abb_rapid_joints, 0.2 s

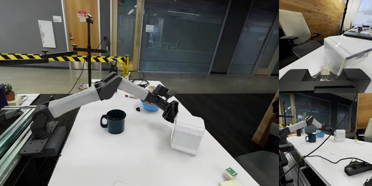R joints 16 162 134 0 63 25, 657 39 53, 62 -75 -22, -77 -64 2, 26. Camera 294 -530 484, 20 90 -40, 98 -18 9
MoveAbsJ [15.9,162.3,133.7,-0.3,63.1,25.1], vmax, fine, tool0;
g_MoveTo 25.5;

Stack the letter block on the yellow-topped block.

MoveAbsJ [15.8,162.6,133.4,0.8,63.1,24.8], vmax, fine, tool0;
g_MoveTo 0.0;
